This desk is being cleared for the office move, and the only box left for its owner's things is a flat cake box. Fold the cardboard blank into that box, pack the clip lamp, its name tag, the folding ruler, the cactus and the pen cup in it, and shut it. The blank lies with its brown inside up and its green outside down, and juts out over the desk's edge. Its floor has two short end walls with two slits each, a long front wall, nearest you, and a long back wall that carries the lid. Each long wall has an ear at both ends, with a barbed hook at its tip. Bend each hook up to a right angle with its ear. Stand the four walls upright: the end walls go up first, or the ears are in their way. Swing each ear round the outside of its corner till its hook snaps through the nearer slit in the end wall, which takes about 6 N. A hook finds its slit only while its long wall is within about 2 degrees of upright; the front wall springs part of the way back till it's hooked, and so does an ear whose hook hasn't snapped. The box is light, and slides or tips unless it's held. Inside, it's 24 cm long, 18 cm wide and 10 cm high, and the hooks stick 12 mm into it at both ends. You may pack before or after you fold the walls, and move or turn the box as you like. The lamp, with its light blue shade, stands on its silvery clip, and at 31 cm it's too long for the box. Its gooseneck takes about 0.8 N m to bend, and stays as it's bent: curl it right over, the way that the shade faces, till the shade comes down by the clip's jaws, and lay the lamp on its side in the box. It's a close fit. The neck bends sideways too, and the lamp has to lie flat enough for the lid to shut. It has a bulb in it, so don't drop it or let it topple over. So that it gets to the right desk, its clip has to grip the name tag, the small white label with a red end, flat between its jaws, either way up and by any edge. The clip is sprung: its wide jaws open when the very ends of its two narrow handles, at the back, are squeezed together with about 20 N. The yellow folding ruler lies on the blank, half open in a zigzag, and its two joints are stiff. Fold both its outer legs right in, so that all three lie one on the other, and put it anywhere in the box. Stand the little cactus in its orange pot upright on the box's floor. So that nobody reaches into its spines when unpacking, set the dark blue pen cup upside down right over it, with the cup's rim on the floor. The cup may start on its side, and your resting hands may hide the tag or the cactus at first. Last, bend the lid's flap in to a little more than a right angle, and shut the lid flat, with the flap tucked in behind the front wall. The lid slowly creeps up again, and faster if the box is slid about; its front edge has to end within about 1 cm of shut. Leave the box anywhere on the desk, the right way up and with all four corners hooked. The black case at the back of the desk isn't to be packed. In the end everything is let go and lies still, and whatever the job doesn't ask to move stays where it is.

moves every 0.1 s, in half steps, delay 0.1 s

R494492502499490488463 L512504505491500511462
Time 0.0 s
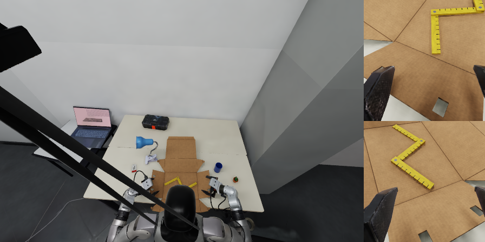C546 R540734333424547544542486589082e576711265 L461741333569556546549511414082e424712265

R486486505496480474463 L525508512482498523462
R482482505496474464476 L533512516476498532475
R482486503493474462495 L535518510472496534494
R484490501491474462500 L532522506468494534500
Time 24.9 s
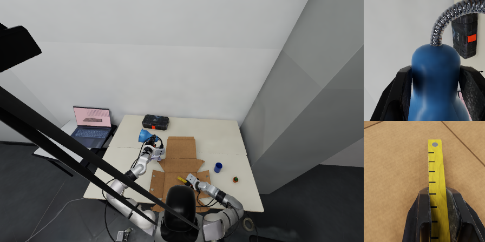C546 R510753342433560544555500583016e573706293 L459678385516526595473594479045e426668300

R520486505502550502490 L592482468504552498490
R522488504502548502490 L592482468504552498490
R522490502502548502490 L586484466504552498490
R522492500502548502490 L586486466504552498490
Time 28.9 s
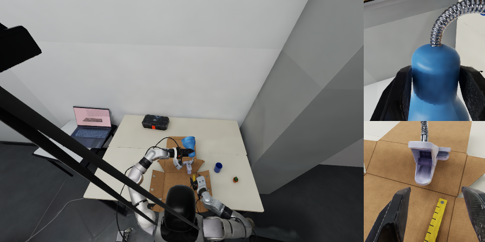C546 R524731345462526589592504538055e578707274 L519680359595524519473595517045e443673318

R506452524535470508500
R507458520530474506500
R507466518524480504500
R509476513514490501500
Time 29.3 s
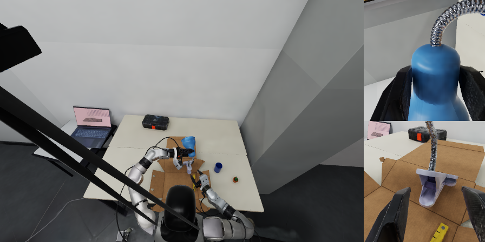C546 R523724348445509583584500555055e579706274 L519680359595524519473595517045e443673318

R509480513512492501500
R509478511514490501500
R509476513516490503500
R509476513516490503500
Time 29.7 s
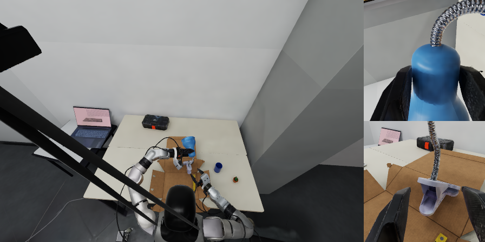C546 R523722349440504580580498560055e579706274 L519680359595524519473595517045e443673318

R509476513514490503500
R511482513510494501500
R511486511506498502500
R511490509
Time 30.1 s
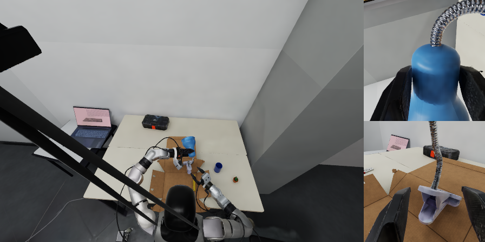C546 R523720349435498576576495565055e578707275 L519680359595524519473595517045e443673318

R511490509
R511492509
R511492509
R509494507
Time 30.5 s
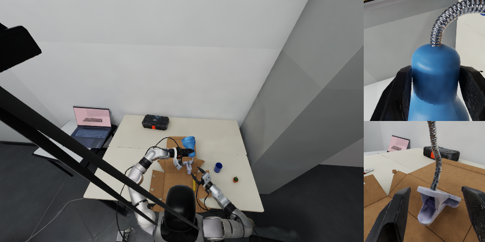C546 R524720350435498576576495565055e578707275 L519680359595524519473595517045e443673318

R504494504
R502498502
hold
hold
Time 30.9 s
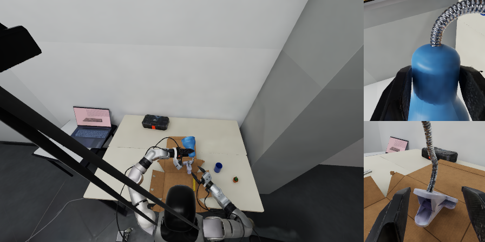C546 R524719351435497576576495564055e578707276 L519680359595524519473595517045e443673318

R482494523502498498485
R467490542502496498485
R465498542498496498491
R472514534494498498500
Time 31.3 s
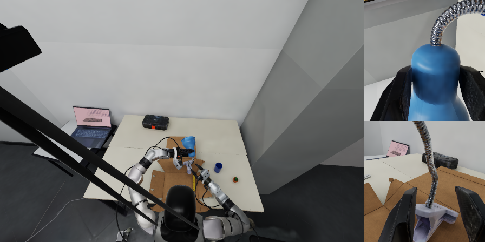C546 R521716355434494575575493566041e576708280 L519680359595524519473595517045e443673318

R474512528
R474508526498498498500
R479508521
R489508513
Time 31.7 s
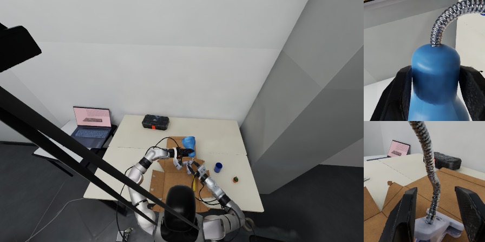C546 R516716361433495574575494566040e573710285 L519680359595524519473595517045e443673318

R489508511
R489506511
R485504513
R485504511
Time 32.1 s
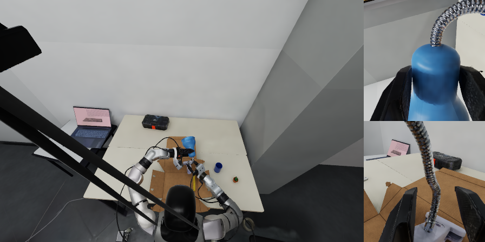C546 R514716363433495574575494566040e572711288 L519680359595524519473595517045e443673318

R485504511
R487504511
R492504507
R496504502
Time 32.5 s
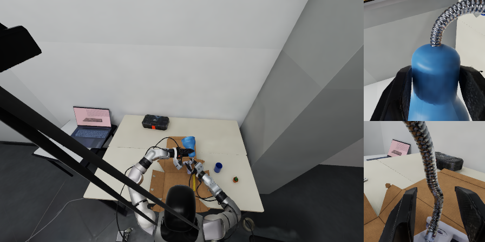C546 R512716365433496574574494567040e570712290 L519680359595524519473595517045e443673318

R496504500
R496504502
R496504500
R498502500
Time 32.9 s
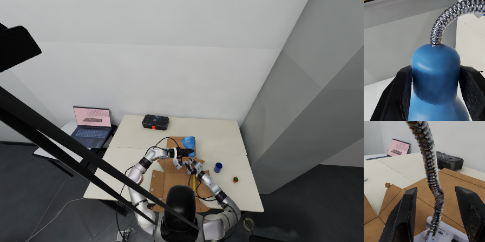C546 R512716365433496574574494567040e570712290 L519680359595524519473595517045e443673318

hold
hold
R498498500500498500460
R498498500500498500460
